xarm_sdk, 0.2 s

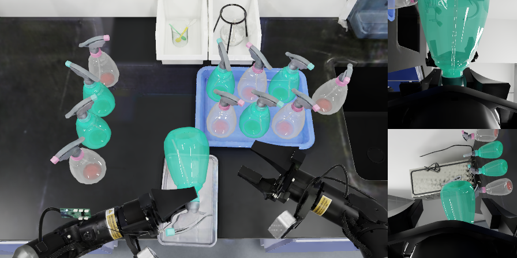R 215 -109 288, 52 85 -3, -16 6 -99, 86. L 148 5 276, 31 -95 8, 1 9 100, 31. Camera 5 5 860, 44 -1 -90, 0 -100 1
right.set_servo_cartesian([214.8, -109.5, 288.2, -92.0, 9.4, -31.8])
right.set_gripper_position(850)
left.set_servo_cartesian([148.2, 4.9, 276.4, 85.4, 2.3, 18.1])
left.set_gripper_position(309)

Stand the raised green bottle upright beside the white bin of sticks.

right.set_servo_cartesian([250.8, -154.7, 257.5, -93.7, 25.5, -45.0])
left.set_servo_cartesian([148.2, 4.9, 280.9, 84.4, 1.9, 18.5])
left.set_gripper_position(0)
